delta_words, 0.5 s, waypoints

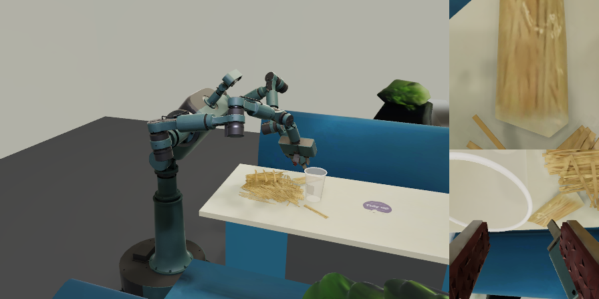R 357 667 1672, 36 82 44, -84 7 54, 37. L 391 783 1884, 45 86 23, 43 2 -90, 86. Base. Camera 865, 0 34 94, 100 0 0

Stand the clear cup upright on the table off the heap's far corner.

R right 19 down 31 away 25 tipaway 0 close 1 L right 24 down 34 away 4 B499500500
